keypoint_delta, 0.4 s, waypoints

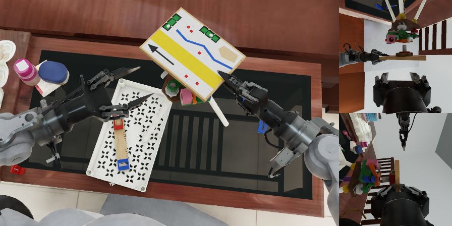R 117 804 333, -75 1 66, 3 -100 6, 12. L -59 756 296, 89 6 44, -44 2 90, 66. Camera 1193, 0 96 29, 100 0 0

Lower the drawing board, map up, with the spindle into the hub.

R503513499498482499498506497 L500500500498500504502500496
